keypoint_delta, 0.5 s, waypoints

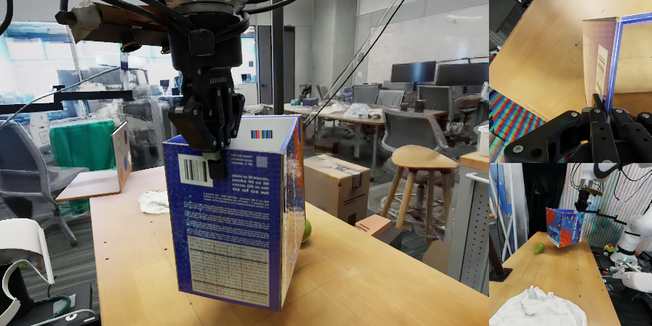R -37 107 323, 2 100 1, 41 -1 91, 3. Camera 393, -1 30 95, 100 5 0

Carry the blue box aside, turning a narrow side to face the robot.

R493499478491500507501501489
